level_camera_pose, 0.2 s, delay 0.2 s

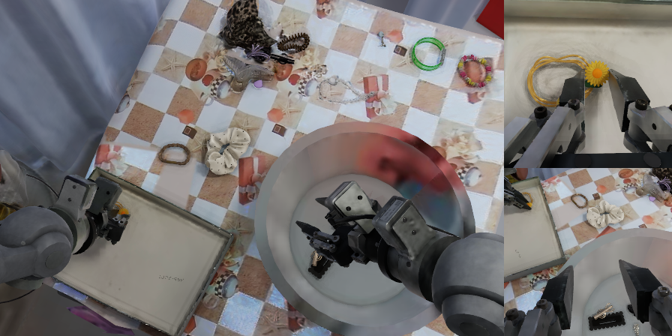R 85 790 210, -48 75 45, 65 -3 76, 43. L -240 1026 270, 18 91 38, 91 0 -42, 21. Camera 1053, 0 94 33, 100 0 0
R521697302452575545565497576043 L440757317518591538591500458021

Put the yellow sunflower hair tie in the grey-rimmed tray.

R521697302452575545565497576044 L440757317518591538591500458036
